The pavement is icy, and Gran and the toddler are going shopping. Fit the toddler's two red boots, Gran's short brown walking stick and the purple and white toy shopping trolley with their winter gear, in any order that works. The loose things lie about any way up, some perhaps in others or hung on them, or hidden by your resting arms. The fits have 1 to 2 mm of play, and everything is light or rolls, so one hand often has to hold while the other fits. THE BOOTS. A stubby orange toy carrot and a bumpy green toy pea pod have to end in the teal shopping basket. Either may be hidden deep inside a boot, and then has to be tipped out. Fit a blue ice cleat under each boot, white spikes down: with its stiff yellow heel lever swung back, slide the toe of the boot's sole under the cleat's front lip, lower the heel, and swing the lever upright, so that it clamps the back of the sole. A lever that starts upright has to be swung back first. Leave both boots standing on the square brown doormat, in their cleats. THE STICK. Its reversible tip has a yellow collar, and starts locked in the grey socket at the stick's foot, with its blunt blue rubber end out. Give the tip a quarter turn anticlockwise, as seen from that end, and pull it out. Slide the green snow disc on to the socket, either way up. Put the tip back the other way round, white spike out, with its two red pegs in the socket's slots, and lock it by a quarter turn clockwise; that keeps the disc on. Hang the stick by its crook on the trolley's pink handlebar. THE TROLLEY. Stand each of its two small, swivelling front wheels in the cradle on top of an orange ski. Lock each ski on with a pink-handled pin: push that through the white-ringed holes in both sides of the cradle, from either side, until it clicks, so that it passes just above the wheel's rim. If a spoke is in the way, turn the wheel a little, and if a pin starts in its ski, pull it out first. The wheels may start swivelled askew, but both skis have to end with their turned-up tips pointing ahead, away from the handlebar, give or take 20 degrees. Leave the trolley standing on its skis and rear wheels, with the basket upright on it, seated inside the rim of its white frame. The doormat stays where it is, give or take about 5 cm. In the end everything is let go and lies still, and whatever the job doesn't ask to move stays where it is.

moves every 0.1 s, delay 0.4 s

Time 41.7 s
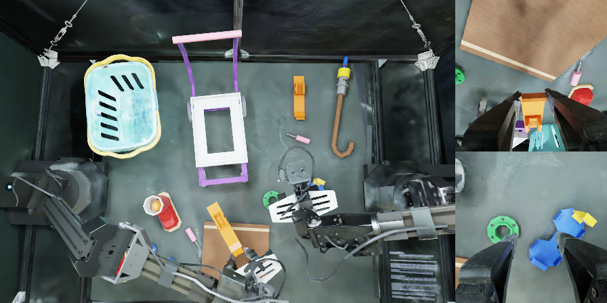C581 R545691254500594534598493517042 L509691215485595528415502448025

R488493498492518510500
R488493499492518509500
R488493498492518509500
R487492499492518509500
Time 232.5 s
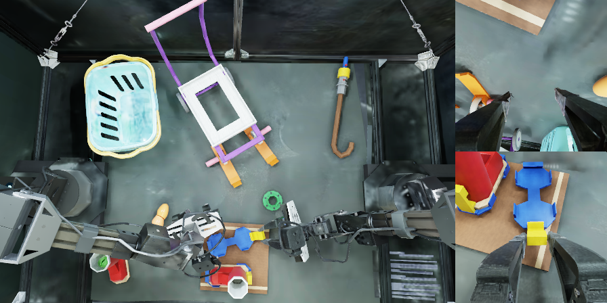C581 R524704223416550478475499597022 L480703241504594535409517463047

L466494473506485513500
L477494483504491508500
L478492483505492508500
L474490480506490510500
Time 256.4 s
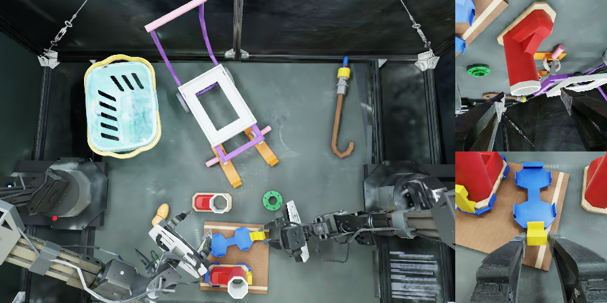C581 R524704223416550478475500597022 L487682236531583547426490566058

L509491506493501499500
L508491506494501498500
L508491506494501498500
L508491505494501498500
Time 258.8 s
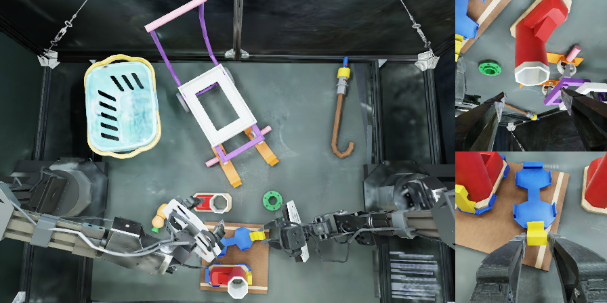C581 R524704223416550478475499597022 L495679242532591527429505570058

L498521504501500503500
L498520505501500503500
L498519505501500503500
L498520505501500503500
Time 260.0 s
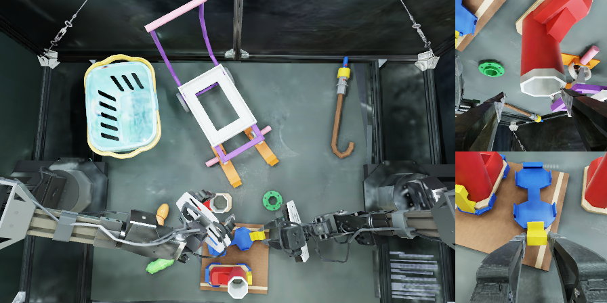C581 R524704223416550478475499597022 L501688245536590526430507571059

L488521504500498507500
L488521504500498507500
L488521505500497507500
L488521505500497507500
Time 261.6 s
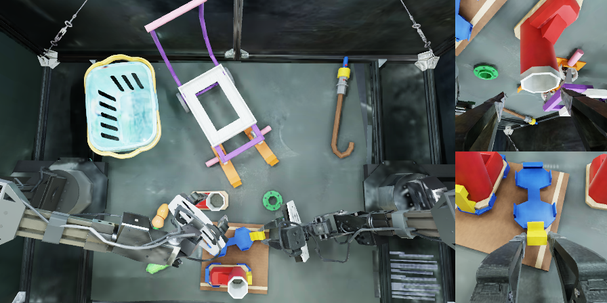C581 R524704223416550478475499597022 L495681243530591528428503569058

L499500497
L499501497
L499501498
L499500498
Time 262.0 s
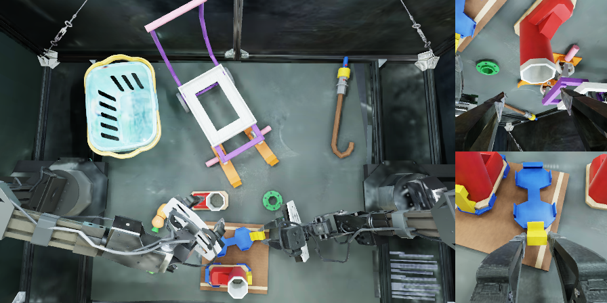C581 R524704223416550478475499597022 L494679242531591528428503569058

hold
hold
hold
hold
L499505501499499500500
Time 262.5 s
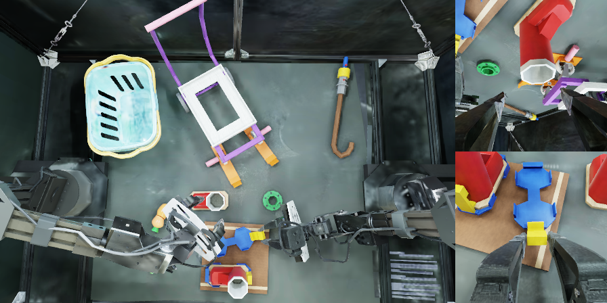C581 R524704223416550478475499597022 L494679242530591528429502570058

L498510504
L496515506499497500500
L494518508499496501500
L496514508500497502500
L497511507500498502500
L499515507
L500521509
L501524510
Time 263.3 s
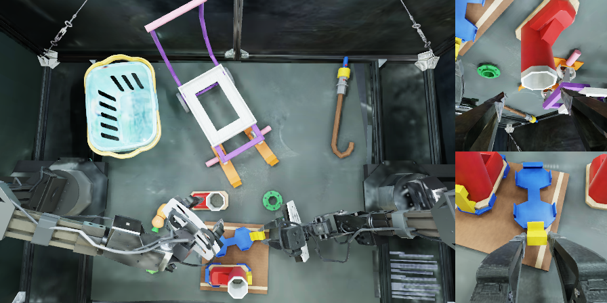C581 R524704223416550478475499597022 L493681242531591527428505569058

L501525510
L501523510
L500522510501498502500
L500520509
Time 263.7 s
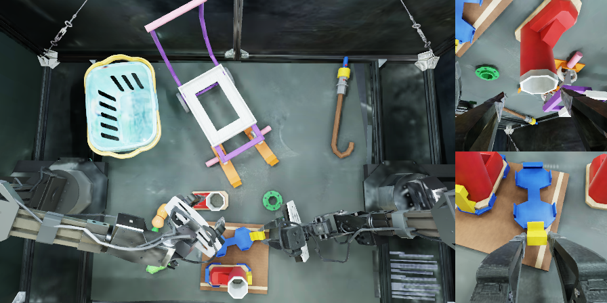C581 R524704223416550478475500597022 L494685243531591526428505569058

L498519508500498503500
L497521509500498504500
L497524509500498504500
L498527510500497504500
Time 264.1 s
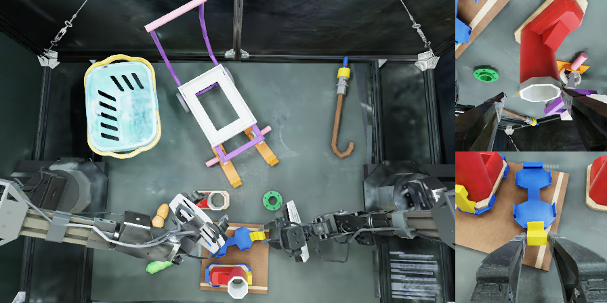C581 R524704223416550478475500597022 L496687244533590527428506569059

L497529511500497504500
L496530510500497505500
L494529509500497506500
L493530509500497507500
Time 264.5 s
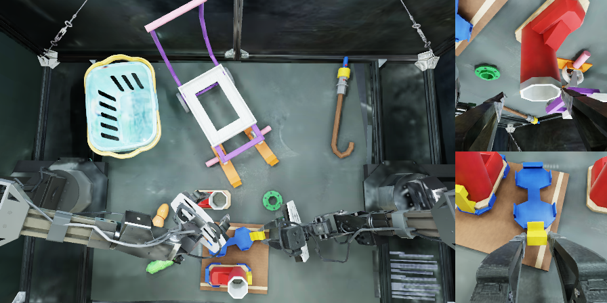C581 R524704223416550478475500597022 L497687245535590527429507570059

L492529509500497507500
L492529509500497506500
L492530509500497507500
L492529509499497507500
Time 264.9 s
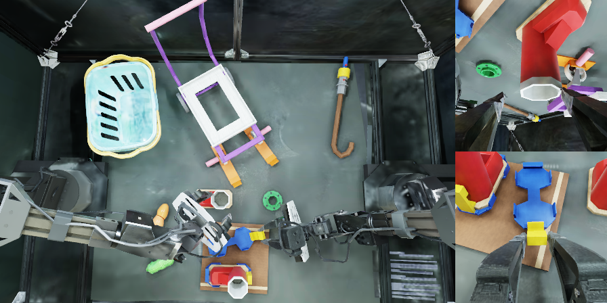C581 R524704223416550478475500597022 L498687245536589527429508570059

L492530509500496507500
L492529509500496507500
L489518505499497507500
L485507501500497507500
L483497498500496506500
L485486495500498504500
L493475490500501501500
L499470488501504500500
L501480492501503500500
L501490496
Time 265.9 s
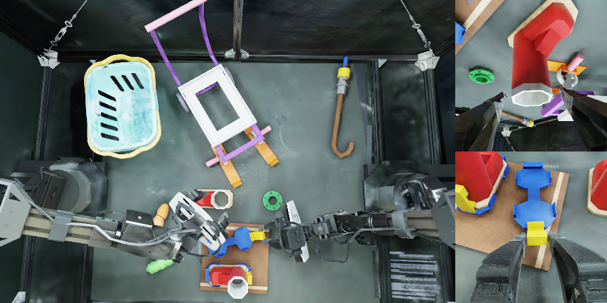C581 R524704223416550478475499597022 L494686245530591528427503568059

L501498500
hold
hold
hold
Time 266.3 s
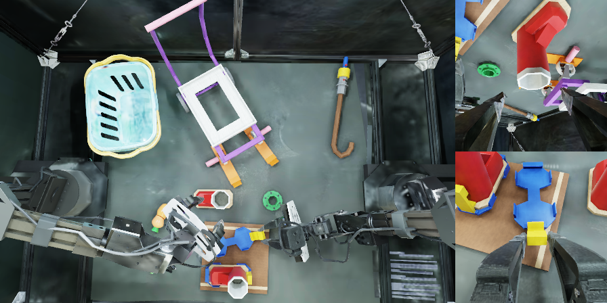C581 R524704223416550478475499597022 L493679241531591528429502571059

L501500504
L501500507499499500500
L501501509
L501501508
L501500505
L501500502
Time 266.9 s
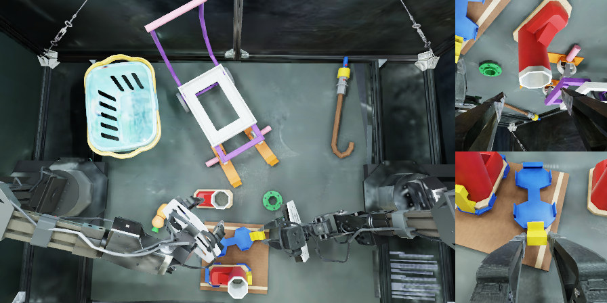C581 R524704223416550478475499597022 L494679242530591527430502571059

hold
hold
hold
hold
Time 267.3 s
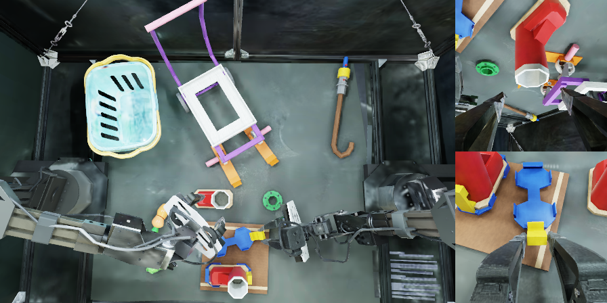C581 R524704223416550478475499597022 L494679243530591527429503570059

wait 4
L500504501
L501507502500499501500
L501510503
L501512503
L501513503
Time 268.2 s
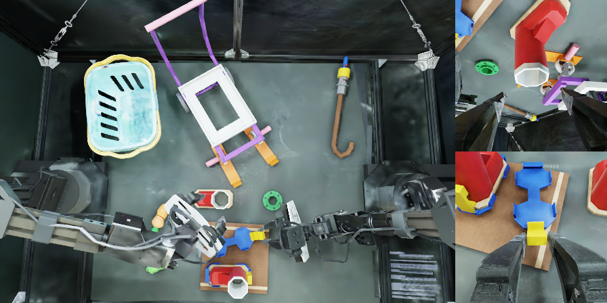C581 R524704223416550478475499597022 L494679244531591527429503570059

L500515503
L500514503
L498512503
L497510502
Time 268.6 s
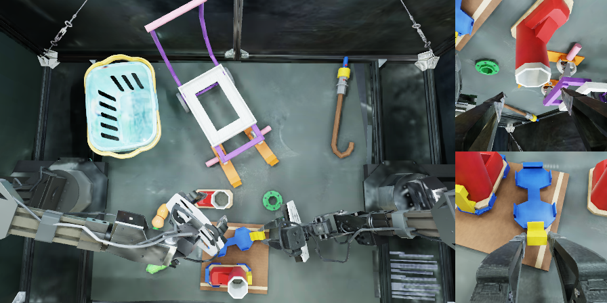C581 R524704223416550478475499597022 L496680244531591527429504570059

L496508501
L497508501
L497508501
L497507501
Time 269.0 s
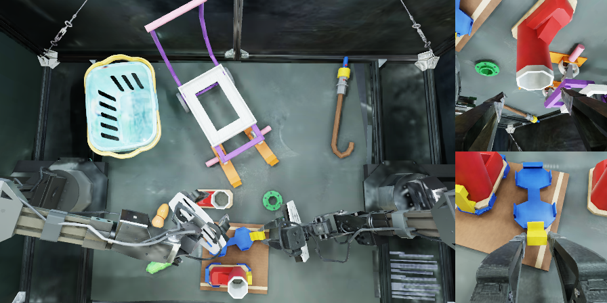C581 R524704223416550478475499597022 L496682245531591526429504570059

L497506501
L498503501
L499503500
L500500500
hold
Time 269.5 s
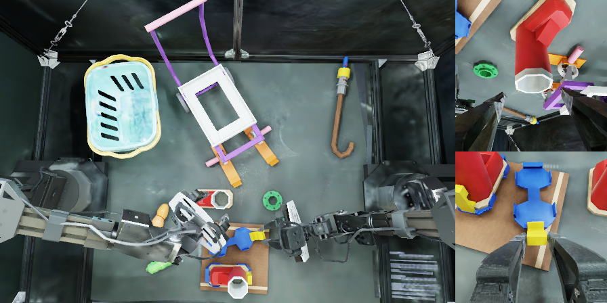C581 R524704223416550478475499597022 L496683245530592527428503570059

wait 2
L500503501
L502505501
L503508502
L502508503
L502506503
L502506503
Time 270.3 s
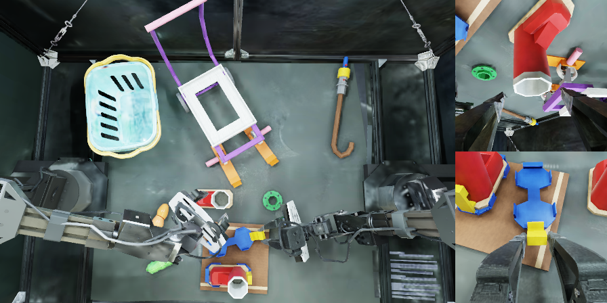C581 R524704223416550478475499597022 L496684245529592527428502570059

L502507503
L503507503
L503508503
L502506503
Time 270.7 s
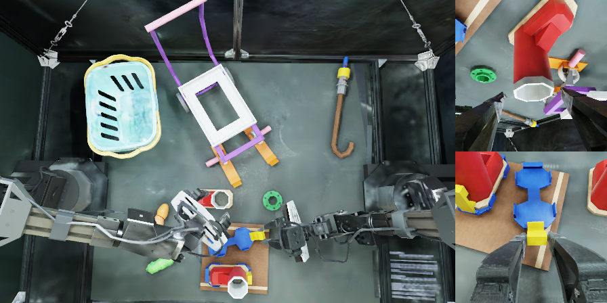C581 R524704223416550478475499597022 L497687246529592527428502570059

L501506502
L502506502
L502508503
L503508503
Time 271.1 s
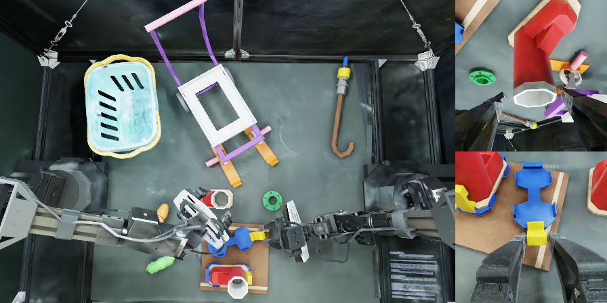C581 R524704223416550478475499597022 L497689247529592527428502570059

L502506503
L501506503
L502507503
L502508503
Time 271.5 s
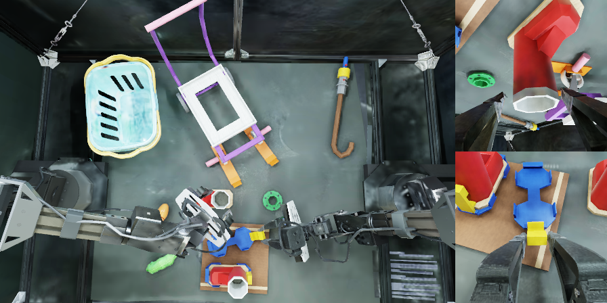C581 R524704223416550478475499597022 L498691247529592527428502570059

L502508503
L502506503
L501504501
hold
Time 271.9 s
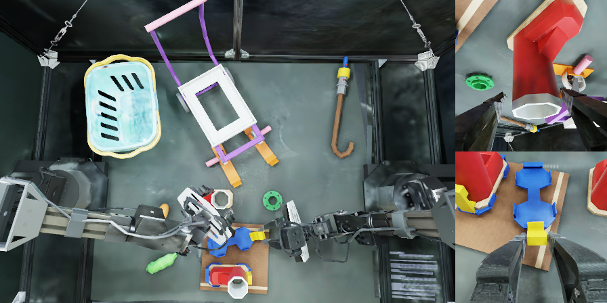C581 R524704223416550478475499597022 L499694248529592527428502570059

hold
hold
L500500500499500499460
L500500500499500499460
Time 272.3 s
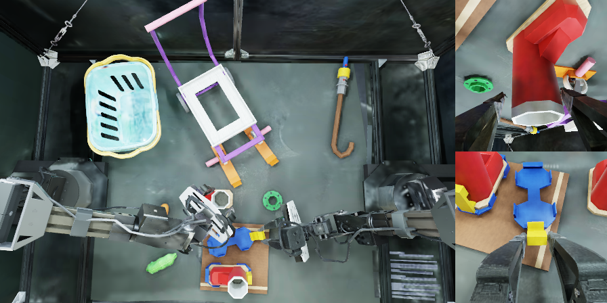C581 R524704223416550478475499597022 L499695248529592527428502570059

L500499501499500500460
L500499501500500500460
L500499501500500499460
hold
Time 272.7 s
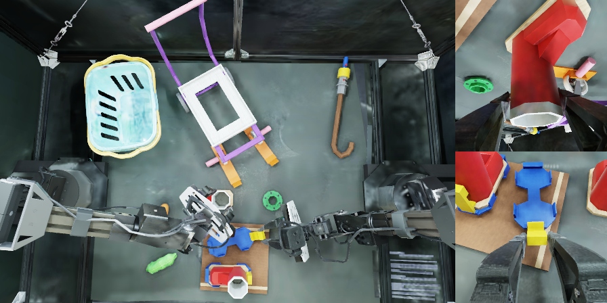C581 R524704223416550478475499597022 L499695249530592527428503570047

hold
hold
hold
hold
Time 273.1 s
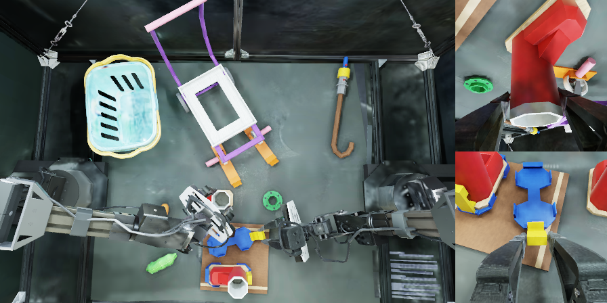C581 R524704223416550478475499597022 L499695249530592527429503570047

L502483497500499500490
L504468495500498499490
L513460480501495496490
L522459465502493492490
L522467455502493491490
L519476455502494492490
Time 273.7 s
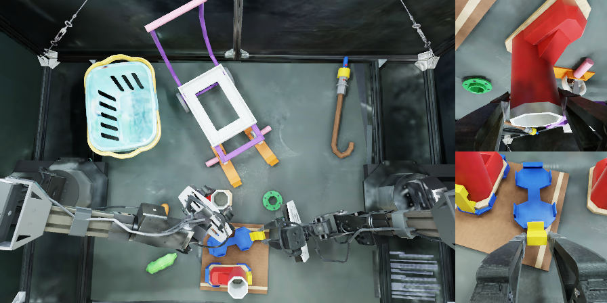C581 R524704223416550478475499597022 L499693249528592527427502568047

L516481464502494493490
L514483467502495493490
L511486470501495494490
L510486472501496494490
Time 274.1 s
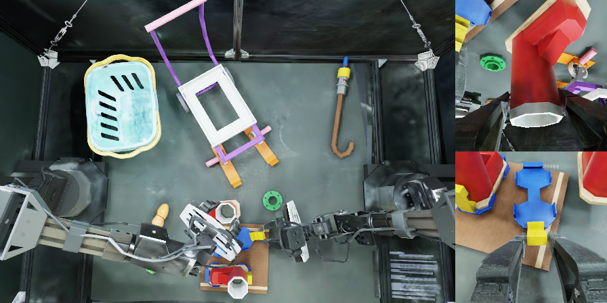C581 R524704223416550478475499597022 L504682237533589532420508560047

L508487476501497495490
L507489481501499496490
L505494484501499496490
L505499487500499496490
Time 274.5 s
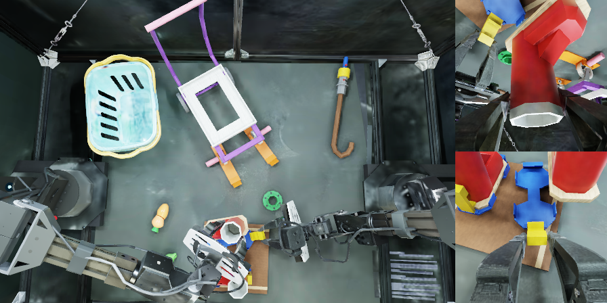C581 R524704223416550478475499597022 L507678228535586536416512553047

L504501488500500497490
L504501488
L504500488500500497490
L504500488500500497490
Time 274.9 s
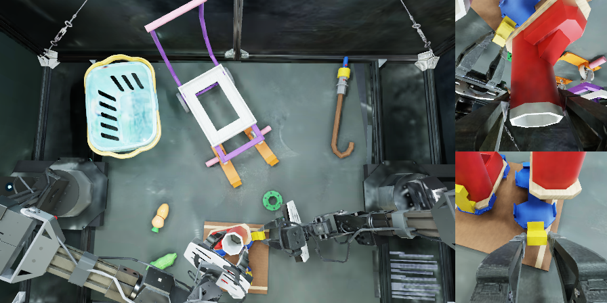C581 R524704223416550478475499597022 L508678224537585538415515550047

L504499489
L504497491
L504495492
L504494493
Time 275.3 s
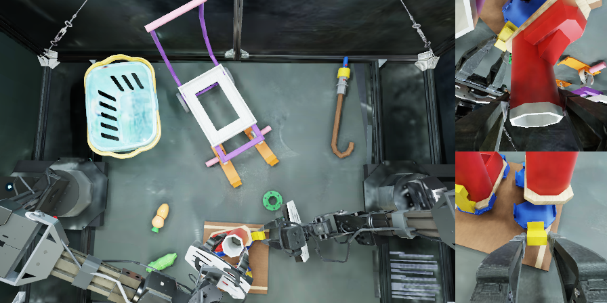C581 R524704223416550478475499597022 L508680223537585538414516548047

L504494494
L504493493
L503495495
L501498497
L501498499
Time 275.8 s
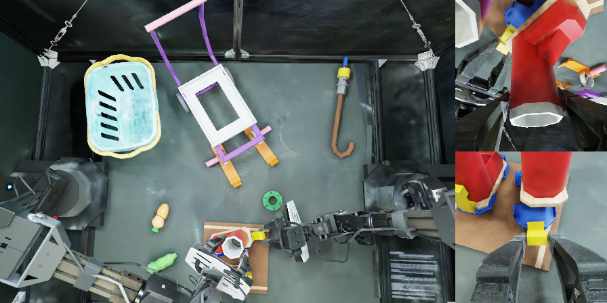C581 R524704223416550478475499597022 L509680222538584538414516548047

hold
hold
hold
L500503500
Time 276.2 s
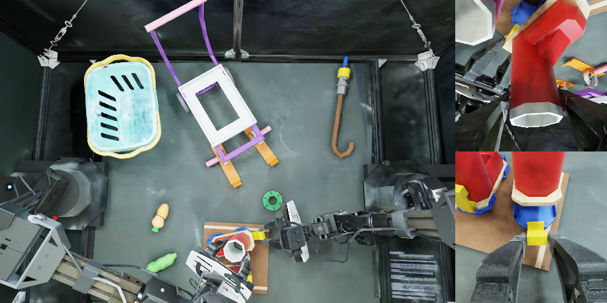C581 R524704223416550478475499597022 L509679220539584538415518549047

L500507499501499499490
L500508500
L499510499
L498512500
L497513500
L497510501
L497508501
